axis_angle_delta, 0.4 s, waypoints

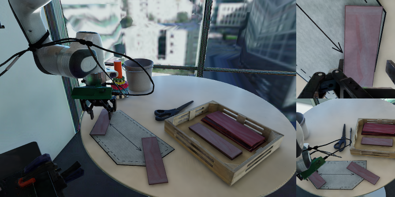R 444 198 25, 0 1 -100, -78 63 1, 70. Camera 202 -431 463, 54 69 -47, 78 -62 -1

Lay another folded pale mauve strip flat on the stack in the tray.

position: 0.9 0.2 -1.1; rotation: -0.84 0.13 -0.52 0.7; gripper: 6.9
